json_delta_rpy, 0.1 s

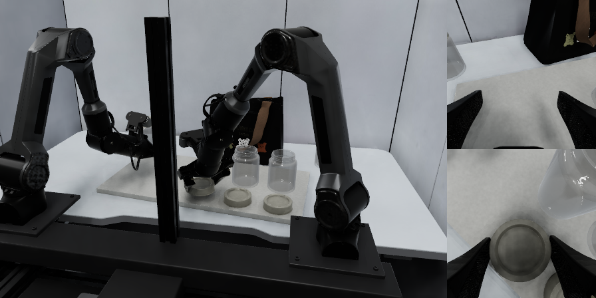R 253 2 48, 42 31 -85, 62 -79 2, 72. L 400 162 67, 82 -39 -42, -42 -91 1, 99. Camera -576 -188 487, 92 14 -38, 16 -99 1

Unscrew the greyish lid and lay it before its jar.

{"right": {"position": {"x": 0.3, "y": 0.0, "z": -2.4}, "grip": 0.60}, "left": {"position": {"x": 8.6, "y": 9.2, "z": -0.2}, "rotation": {"roll": 0.1, "pitch": 0.0, "yaw": 1.8}}}
